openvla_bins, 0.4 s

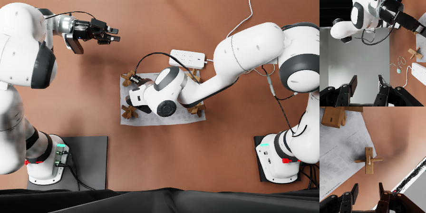R -98 -130 1064, -35 -39 85, -78 -39 -50, 46. L -177 -292 937, 99 16 -5, -1 32 95, 46. Camera 1102, 1 -33 -94

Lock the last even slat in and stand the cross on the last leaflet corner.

128 128 128 128 128 128 132 128 128 128 128 128 128 132
